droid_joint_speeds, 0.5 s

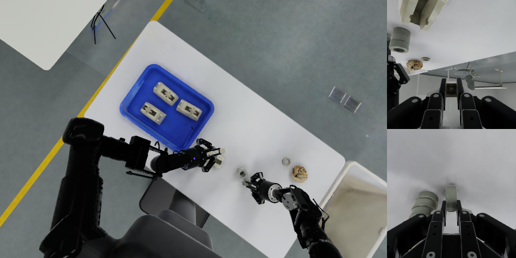R joints 66 -11 -52 50 37 26 -26, 268 -184 48, -21 28 -94, -80 -60 0, 18. L joints -39 23 7 -94 121 6 28, 309 32 148, 58 -59 -57, 71 70 -1, 17. Camera 306 148 1003, 3 2 -100, 56 -83 0

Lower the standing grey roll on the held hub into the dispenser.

[0.20, -0.11, -0.03, 0.30, 0.00, -0.08, 0.03, 1.00, 0.00, 0.00, 0.00, 0.00, 0.00, 0.00, 0.00, 0.87]
